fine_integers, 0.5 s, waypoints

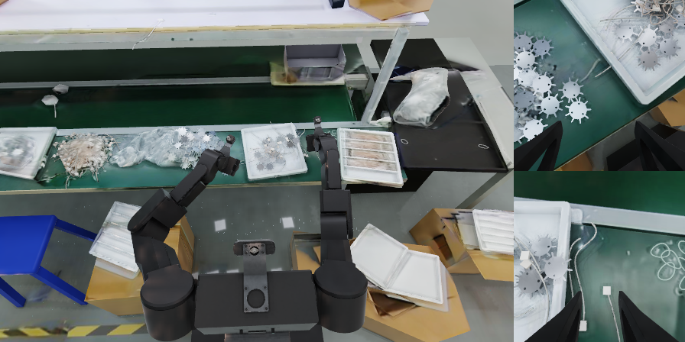R 695 -273 69, 71 10 -70, 14 -99 0, 35. L 560 85 97, 46 -28 -84, -52 -86 1, 68. Camera -147 1 1083, 56 -2 -83, -4 -100 0
69452,-27289,6948,-28377,-1997,-11955,3512,56046,8502,9703,27681,-7636,8035,6826

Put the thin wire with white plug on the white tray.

70220,-28119,2948,-28919,-2367,-10630,3590,55315,10331,10503,28010,-6738,8251,6970
